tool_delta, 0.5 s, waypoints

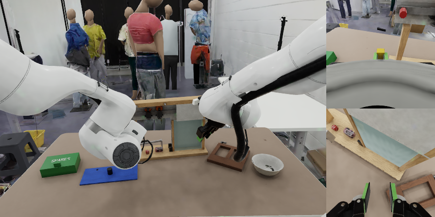R 150 453 794, -33 84 42, 80 1 61, 40. L -188 436 764, -24 37 90, 97 -1 26, 16. Camera 581, -2 37 93, 100 4 0

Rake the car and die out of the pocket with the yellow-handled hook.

R518468516493502509518 L489489491500484501484
